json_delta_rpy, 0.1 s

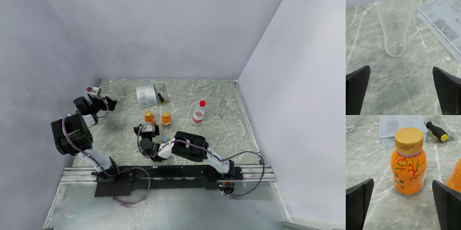R 282 139 79, 100 8 0, 8 -100 -1, 82. L 444 398 118, 92 -31 -22, -30 -95 7, 88. Camera -124 8 855, 52 -3 -85, -2 -100 2

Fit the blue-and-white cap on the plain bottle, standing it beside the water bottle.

{"right": {"position": {"x": -2.4, "y": -2.8, "z": 0.9}, "rotation": {"roll": -2.4, "pitch": 1.8, "yaw": 2.5}, "grip": 0.71}, "left": {"position": {"x": 3.0, "y": 3.4, "z": 2.4}, "rotation": {"roll": -0.6, "pitch": -1.4, "yaw": 0.0}, "grip": 1.00}}
